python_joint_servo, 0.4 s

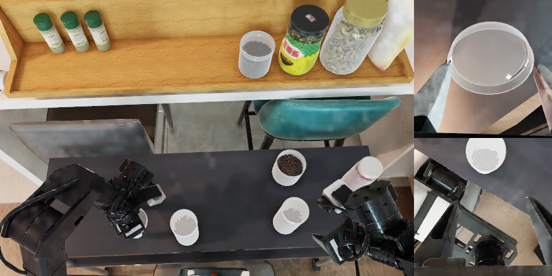R joints 32 71 -52 46 3 -2, 159 -223 77, 38 27 -89, 58 -82 0, 72. L joints -27 119 -36 9 -2 29, 215 226 -136, 2 0 -100, -83 -55 -2, 79. Camera 6 15 776, 45 1 -89, 2 -100 -1
right.servo_j([0.550, 1.231, -0.912, 0.799, 0.044, -0.039])
right.gripper.move(0.072)
left.servo_j([-0.464, 2.078, -0.634, 0.165, -0.033, 0.510])
left.gripper.move(0.079)

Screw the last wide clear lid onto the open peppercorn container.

right.servo_j([0.510, 1.240, -0.909, 0.716, 0.162, -0.107])
right.gripper.move(0.097)
left.servo_j([-0.458, 2.017, -0.679, 0.273, -0.036, 0.509])
left.gripper.move(0.038)
